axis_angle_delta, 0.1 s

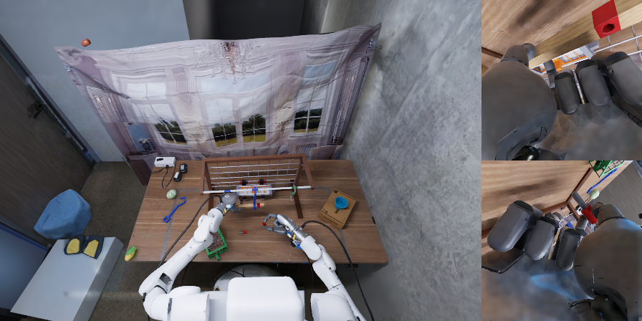R 424 -59 182, 2 84 -54, -100 4 4, 13, tips -45 -156 228, -46 -177 230, -17 -147 130, 6 -146 128, 25 -145 122. L 536 62 176, 9 -25 -97, 100 6 7, 16, tips -75 152 217, -76 177 217, -37 148 124, -17 150 124, 3 154 118. Camera -89 39 1346, 63 2 -77, 0 -100 -3

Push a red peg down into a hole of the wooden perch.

right position: 3.4 1.4 1.9; rotation: 0.91 -0.41 -0.06 7.4; gripper: 0.0; thumb: 0.0 0.0 0.0
left position: 0.0 0.0 0.0; rotation: 0.44 -0.86 -0.26 0.1; gripper: 0.0; ring: 0.0 0.0 0.0
